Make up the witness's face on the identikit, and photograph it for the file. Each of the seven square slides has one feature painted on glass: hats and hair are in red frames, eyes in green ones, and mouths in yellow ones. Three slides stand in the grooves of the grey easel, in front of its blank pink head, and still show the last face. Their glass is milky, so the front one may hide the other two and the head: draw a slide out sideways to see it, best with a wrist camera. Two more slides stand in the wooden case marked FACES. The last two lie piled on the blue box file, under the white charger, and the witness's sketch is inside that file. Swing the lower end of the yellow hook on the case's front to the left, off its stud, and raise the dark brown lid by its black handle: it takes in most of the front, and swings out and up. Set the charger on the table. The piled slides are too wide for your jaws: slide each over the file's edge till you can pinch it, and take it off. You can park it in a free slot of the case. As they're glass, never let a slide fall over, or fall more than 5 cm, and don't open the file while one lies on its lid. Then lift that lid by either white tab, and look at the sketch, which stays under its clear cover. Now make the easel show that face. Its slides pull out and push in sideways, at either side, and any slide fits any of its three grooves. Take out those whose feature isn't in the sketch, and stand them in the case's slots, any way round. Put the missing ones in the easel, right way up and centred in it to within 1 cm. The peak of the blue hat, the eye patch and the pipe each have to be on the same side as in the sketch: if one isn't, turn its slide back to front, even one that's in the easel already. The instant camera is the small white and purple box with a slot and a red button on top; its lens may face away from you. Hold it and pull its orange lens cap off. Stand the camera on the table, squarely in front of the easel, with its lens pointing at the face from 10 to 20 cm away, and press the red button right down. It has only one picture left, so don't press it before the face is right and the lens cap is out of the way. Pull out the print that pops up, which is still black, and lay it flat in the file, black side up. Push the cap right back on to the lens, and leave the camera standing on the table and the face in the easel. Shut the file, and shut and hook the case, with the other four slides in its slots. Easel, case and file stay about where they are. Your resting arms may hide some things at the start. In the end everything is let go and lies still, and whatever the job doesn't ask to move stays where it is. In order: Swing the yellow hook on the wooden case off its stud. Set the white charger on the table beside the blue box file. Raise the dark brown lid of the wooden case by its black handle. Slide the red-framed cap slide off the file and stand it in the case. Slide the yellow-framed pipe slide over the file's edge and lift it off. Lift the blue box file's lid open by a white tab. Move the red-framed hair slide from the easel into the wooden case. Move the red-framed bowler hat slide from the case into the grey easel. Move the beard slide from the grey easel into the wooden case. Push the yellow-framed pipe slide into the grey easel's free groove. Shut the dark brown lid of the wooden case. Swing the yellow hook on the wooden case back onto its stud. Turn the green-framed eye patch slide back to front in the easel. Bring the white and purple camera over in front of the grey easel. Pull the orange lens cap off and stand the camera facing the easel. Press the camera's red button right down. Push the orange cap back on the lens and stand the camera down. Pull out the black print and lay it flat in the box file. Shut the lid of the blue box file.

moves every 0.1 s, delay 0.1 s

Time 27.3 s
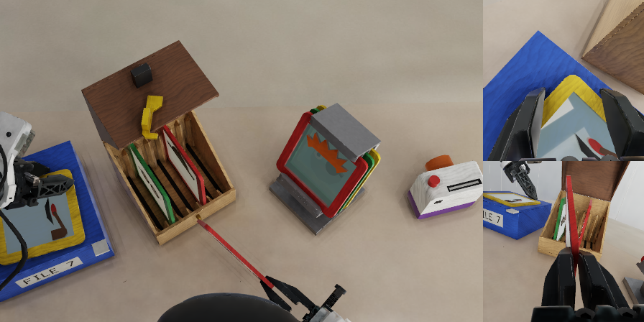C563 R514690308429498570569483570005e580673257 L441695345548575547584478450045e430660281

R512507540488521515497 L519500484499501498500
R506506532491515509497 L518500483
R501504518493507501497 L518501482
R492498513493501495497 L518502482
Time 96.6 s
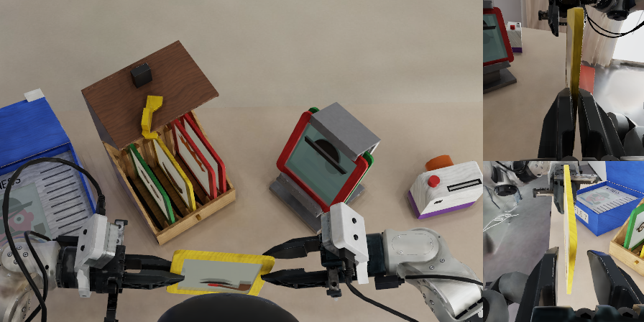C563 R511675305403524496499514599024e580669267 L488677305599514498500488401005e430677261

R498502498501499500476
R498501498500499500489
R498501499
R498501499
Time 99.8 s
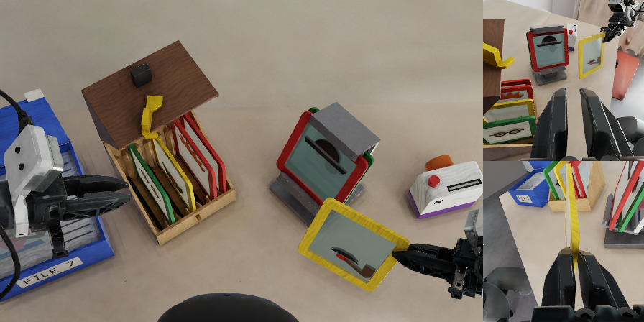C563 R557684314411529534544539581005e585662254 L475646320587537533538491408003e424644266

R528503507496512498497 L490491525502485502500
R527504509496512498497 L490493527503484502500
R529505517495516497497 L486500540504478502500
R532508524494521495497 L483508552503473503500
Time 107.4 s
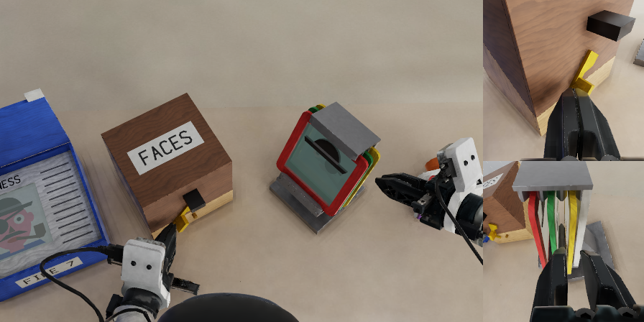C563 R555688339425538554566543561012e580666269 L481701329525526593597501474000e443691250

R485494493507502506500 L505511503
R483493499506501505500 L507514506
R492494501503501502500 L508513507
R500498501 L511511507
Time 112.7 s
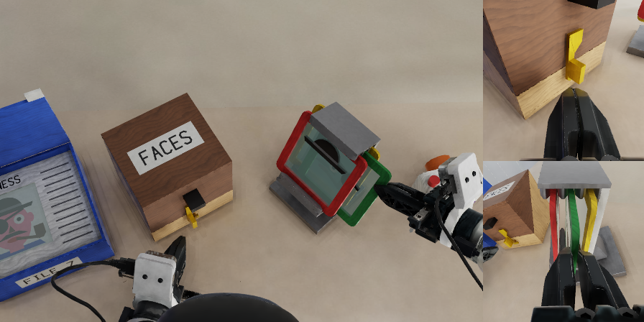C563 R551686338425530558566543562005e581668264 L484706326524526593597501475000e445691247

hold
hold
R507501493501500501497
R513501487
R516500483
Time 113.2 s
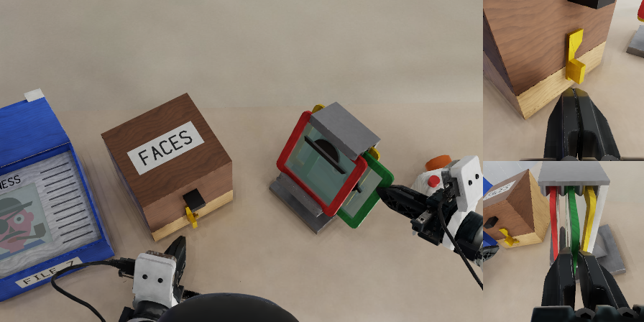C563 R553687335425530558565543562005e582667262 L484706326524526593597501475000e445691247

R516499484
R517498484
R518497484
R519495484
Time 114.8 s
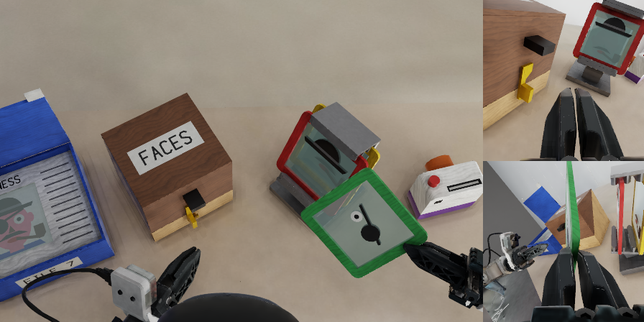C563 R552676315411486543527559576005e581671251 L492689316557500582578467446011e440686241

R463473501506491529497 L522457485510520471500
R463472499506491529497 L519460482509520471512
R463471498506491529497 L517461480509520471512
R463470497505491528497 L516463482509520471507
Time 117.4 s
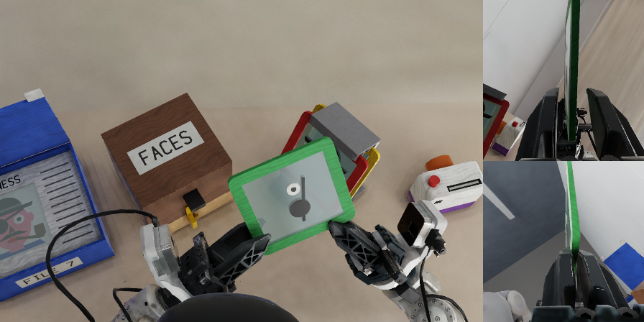C563 R530660314429433522478551583005e569687258 L512657312575452545519450415023e445692259

L499499501500500501477
L499499501500499501489
hold
hold
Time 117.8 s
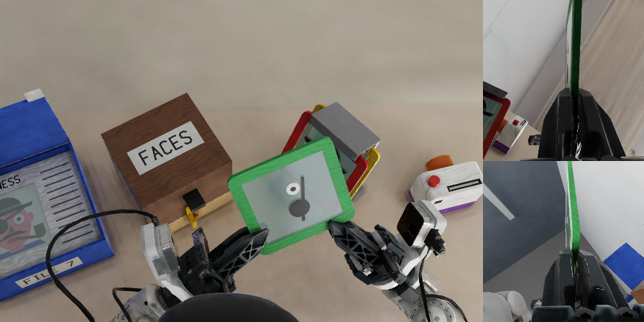C563 R530660315429433522478551583005e569687258 L512657312576453546520450416005e445692259

hold
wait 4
R500500500500500500519
R500500500500500500519
R500500501500500500513
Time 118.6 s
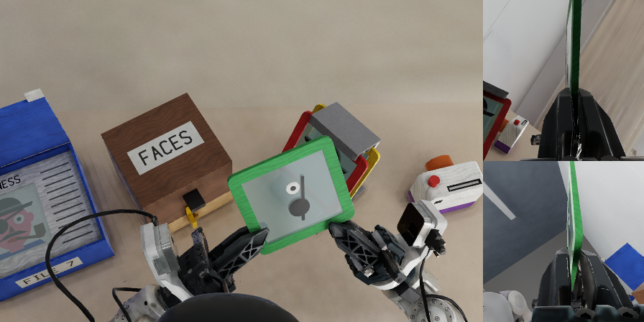C563 R530660314430432522478550584021e569687258 L511657312575453546520450416005e445692259

hold
hold
hold
hold
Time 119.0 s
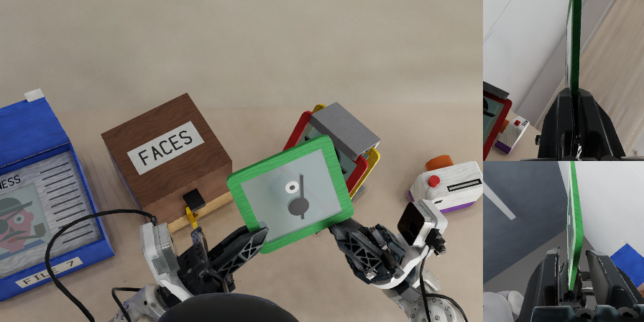C563 R530659314430432522478550584022e569687258 L511657312575453546520450416005e445692259

R516516495
R532531491
R529532493495500498500 L502503499510498507496
R518522496492500497500 L504505499519495514496
R509515497490499496500 L505509501525493520496
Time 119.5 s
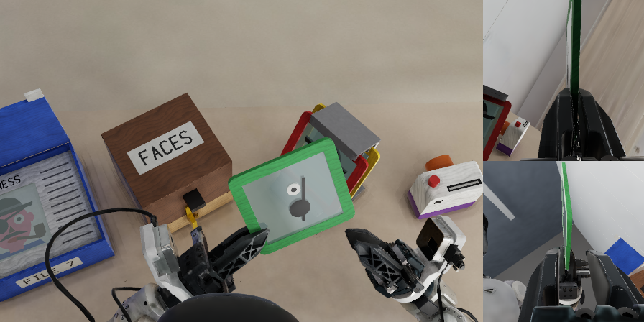C563 R539668312429434524478554582022e571686256 L512657312578453542525461411005e445692260

R508513498490499497500 L505510502526492521496
R508512499490499497500 L504510502526492521496
R508511499490499498500 L503510503526492521496
R507511499491499498500 L503510503527492521496
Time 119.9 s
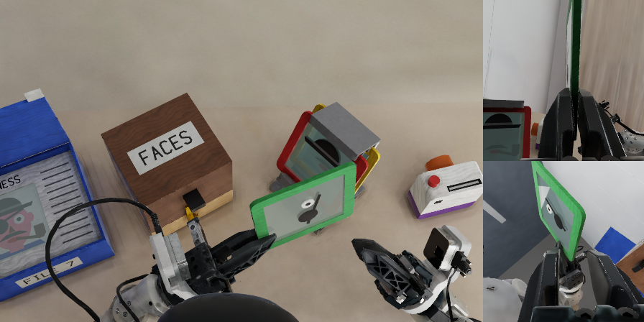C563 R541672311426440530479563575022e573684254 L514660311585460535537499407005e443690263

R507511499491499498500 L503510503527492521496
R507511499490499498500 L502510503527492520496
R507511499490498498500e501499495 L502510504527493520496
R507511498490498499500e501499496 L502510504528493520496
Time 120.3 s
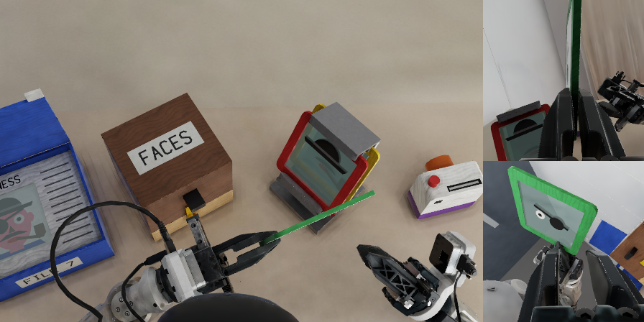C563 R543676311424445535479571567022e574683252 L516663311591471529539538416005e442689266

R508511498490499498500 L501510505528493520496
R508511497490499498500 L501510505528493519496
R508510497490499498500 L500510505528493519496
R508510497490499498500 L500510506528494519496
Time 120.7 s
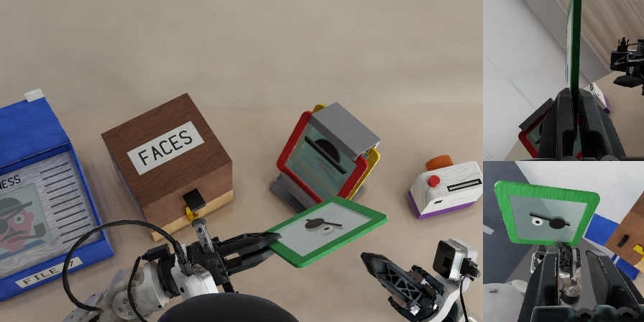C563 R545680310423450539480578559022e575682251 L517667311595483527530573439005e440687268

R507511497489498498500 L500510506528494519496
R507511497489498498500 L500510507529494518496e500499504
R507511497489498499500 L499511507529495518496e501499503
R507510497489498499500 L498510508529495518496
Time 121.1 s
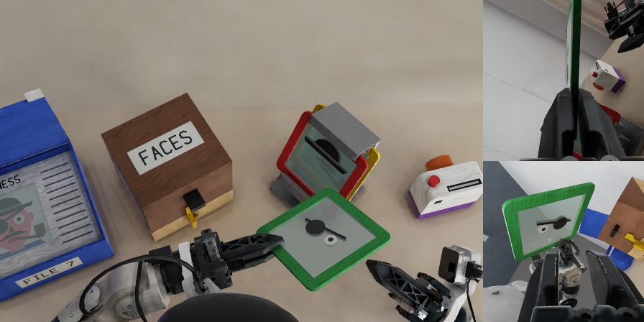C563 R547683309420457543481585549022e576680251 L518671311596495527514594470005e439685270

R506510497489498500500 L498510509529495519496
R505509498490498500500 L498509509529495518496
R505508499490498501500 L498508509529496518496
R505507499490498501500 L498508508529497517496
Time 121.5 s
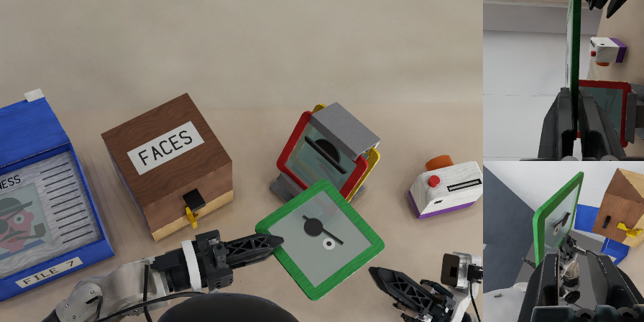C563 R548686309419462545479590538022e577678251 L518676313595507531491599506005e439684272

R505506499490497501500 L498508508529497517496
R503504500493498501500 L498504506519498511496
R502502500496499500500e499502500 L499499504509499504496
R502502499 L499497503
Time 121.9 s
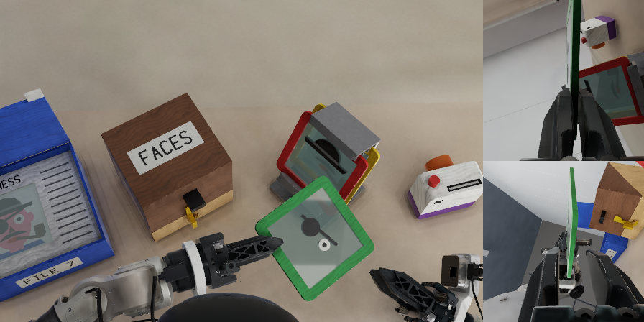C563 R548687309418465545477592530022e578678252 L518679314593514535475592530005e439683273

R503501500 L499496503
R503501500 L499496503
R502501500 L498496504
L498497504
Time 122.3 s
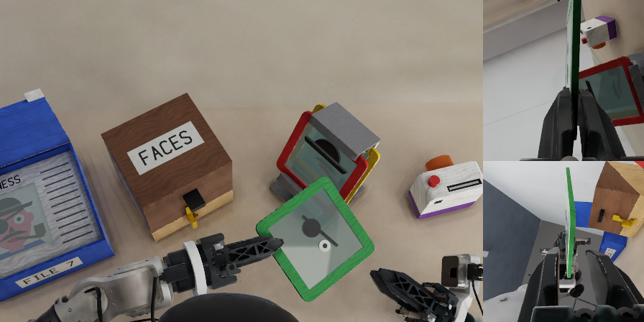C563 R549688309418466546478593530022e577678252 L518679314593513534476592530005e439683273

L498497503
L499498502
hold
hold
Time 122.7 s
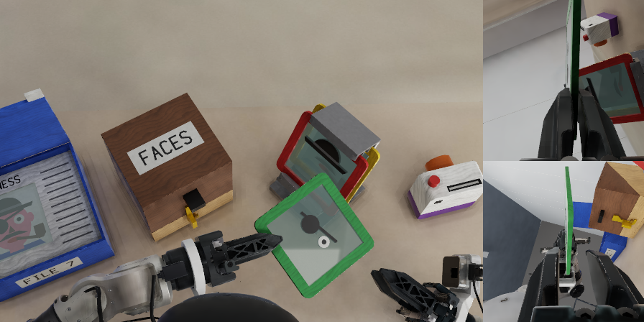C563 R549688309418466546478593530022e577678252 L518678314593512535477592530005e438683273

hold
R493497503
R487494506
R485491507501501501500
R490492505
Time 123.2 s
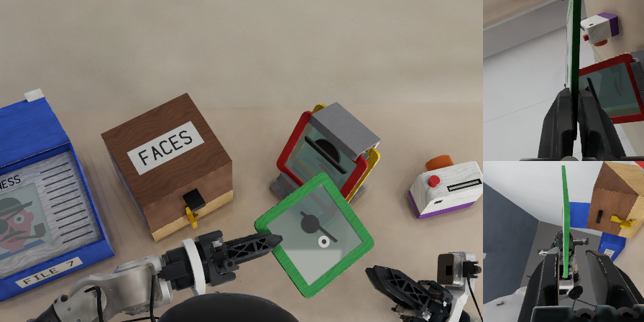C563 R546687310418467546479593529022e577679252 L518678314593512535477593530005e438683273

R492493505
R492494505
R491494505
R492493504e493509500
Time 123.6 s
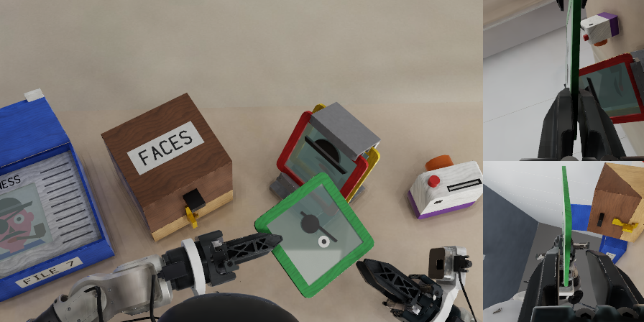C563 R543686312418467547479593529022e576680251 L518678314593512535477593530005e438683273

R492492504e492510500
R492494504
R493495503
R495496502
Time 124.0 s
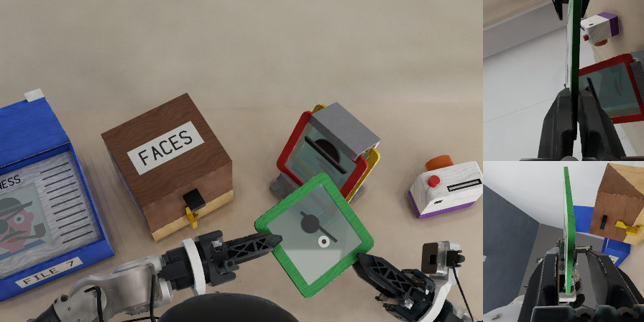C563 R541685313418467547479593529022e574683251 L518678314593512535477593530005e438683273

R497495501
R498496501502500501478
R499496500502500501478
R499496500502500500491
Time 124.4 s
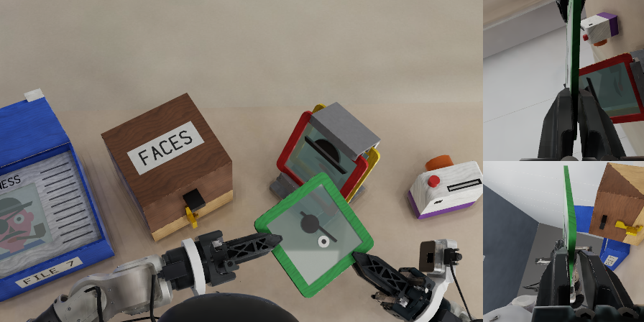C563 R541684313419466547479593530005e574683251 L518678315593512535476592530005e438683273

R499498501
R499498501
R499499500
hold
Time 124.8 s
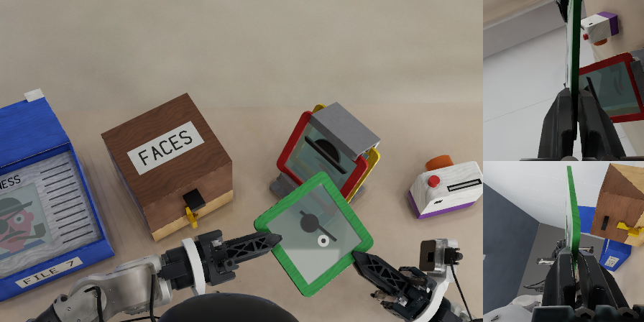C563 R541684313419466547479593530005e574683251 L518678315593512536477593530005e438683273

hold
hold
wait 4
L501500499500500500518
L501500499500500500518
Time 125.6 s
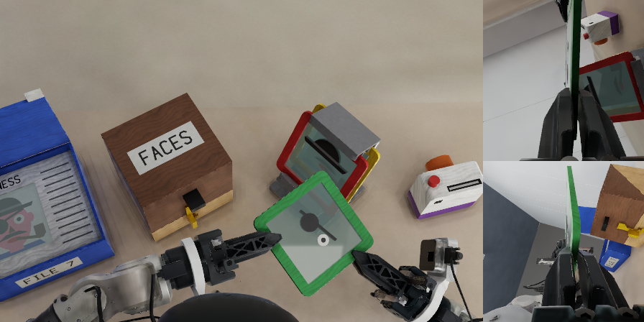C563 R540684314418466547480593531005e574683251 L518678315593511535477593530008e438683273

L500501500500500501513
L499502502
L499502501
L498502501
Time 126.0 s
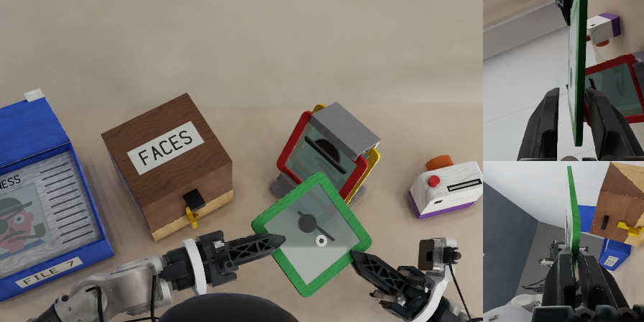C563 R540684313418466547479593531005e574683251 L518678314593512535477592530021e438683273

L499501501
L478498492
L458496484
R506500500503501494497 L463495484489497494500
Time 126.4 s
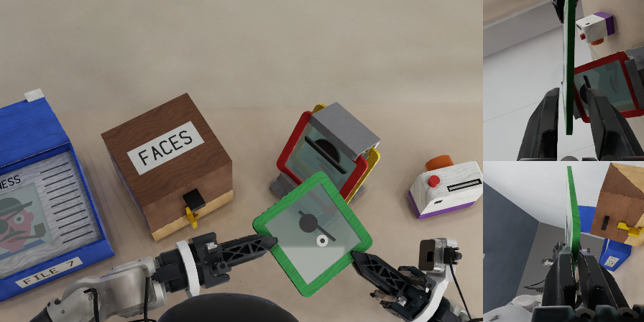C563 R540684313418466547479593531005e574682251 L511680312592515536474592528021e435681269

R512500500507502488497 L480493492480493488500
R516500501510503483497 L489495499473490485500
R517499501511503482497 L488501501470488487500
R517499500511503482497 L488504501469489487500
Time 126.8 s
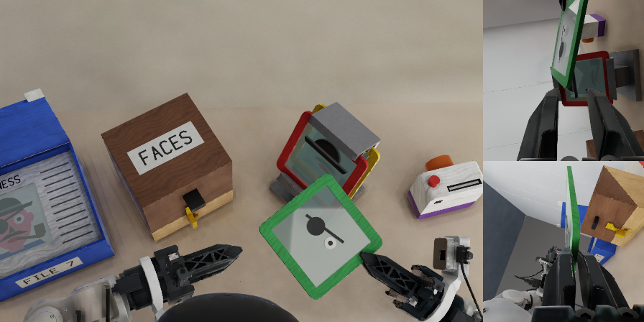C563 R545684313414477546495592538005e577679251 L504679310590514541485599498021e429676260

R517499500511503482497 L488505501469489487500
R518499500511502482497 L486506501469490487500
R519498500512502482497 L486506500468490487500
R521499500511503481497 L485507499468490486500
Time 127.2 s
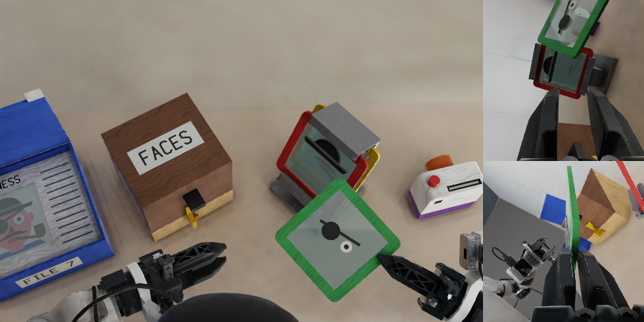C563 R550684312411490545515586548005e580675250 L500681311586519547502591459021e428675255

R523500500511503481497 L485507499469491486500
R524499501511503481497 L485508499469491486500
R525499503511503480497 L484508498469492486500
R525501505510504480497 L483509497468491485500
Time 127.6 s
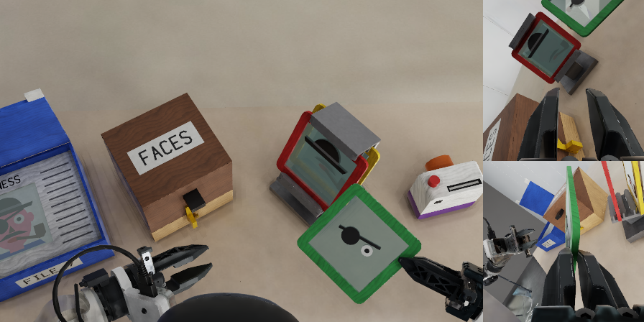C563 R558685312412506547535575556005e582671249 L494684311584524548521567429021e427673251

R524501507510505480497 L483508497469492484500e500496488
R522502510510505480497 L481509498469491484500e500496489
R521501513511506480497 L481508497469491484500
R519502517510506479497 L480509496469492484500
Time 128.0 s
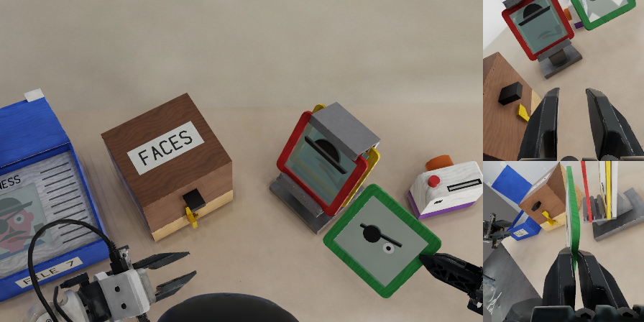C563 R564686314417521552553559561005e583668249 L488688310584527546538530413021e427671248

R517501519511506479497 L480509496469492484500
R506500520508504486497 L486506498480494489500
R496499519505503493497 L493503499491497495500
R493498513502501498497 L497501500
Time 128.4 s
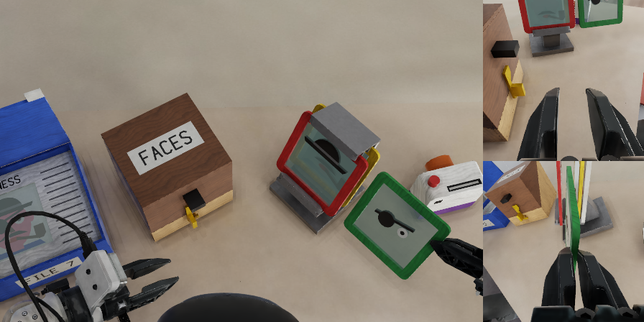C563 R567686320424530558565543563005e583667250 L483690310585528545546501411021e426668246

R497501505 L497501500
R501500502 L498501500
R501499502
R502499502
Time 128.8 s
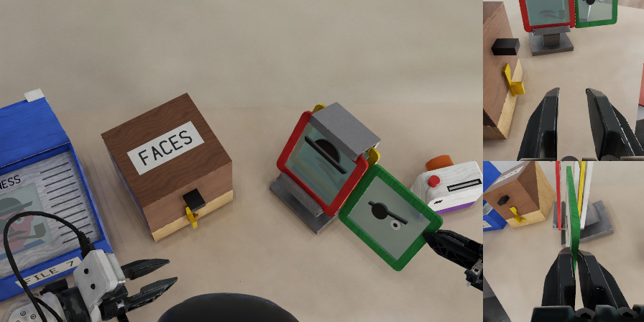C563 R565687321424530557565544563005e583668252 L483690310585528545546501411021e426668246

R502499502
R501499501
R501499501
hold
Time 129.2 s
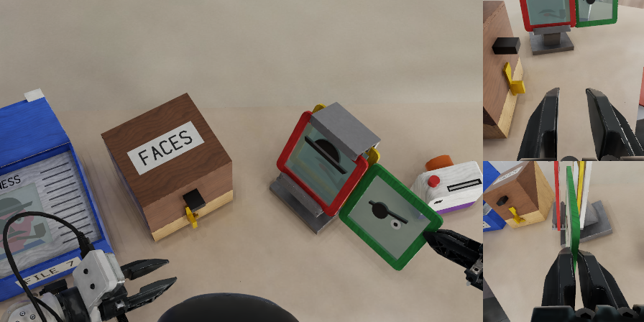C563 R566687322424530558565544562005e583668252 L483690310585528545547500411021e426668246

hold
hold
hold
hold
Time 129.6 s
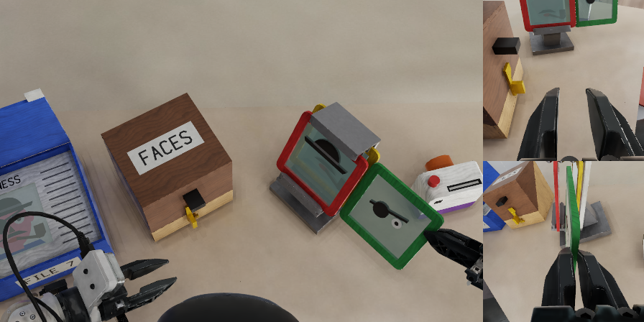C563 R566687322424530558565543562005e583668252 L483690310585528545547500412021e426668246

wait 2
R498500502
R496499505
R492499508501500500497
R489502508
R488503509
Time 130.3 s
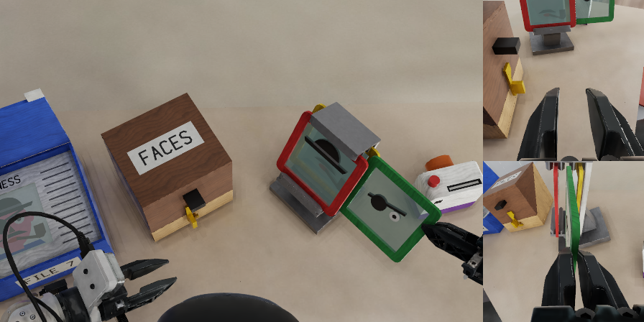C563 R564686324425529559566541563005e583669253 L483690310585528545547500412021e426668246

R489503509
R489503509
R488502509
R485501514
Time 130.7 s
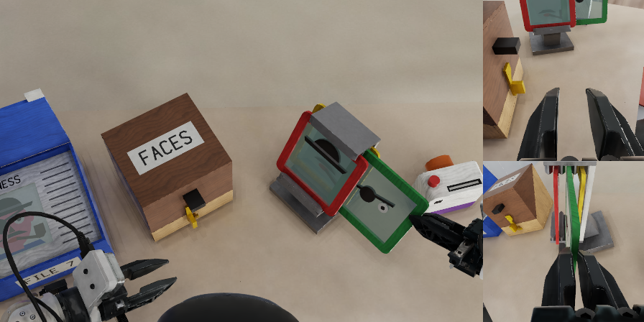C563 R560686328425529559566542563005e582670256 L483690310585528545547500412021e426668246

R481500518
R479500520
R479500519
R481501518
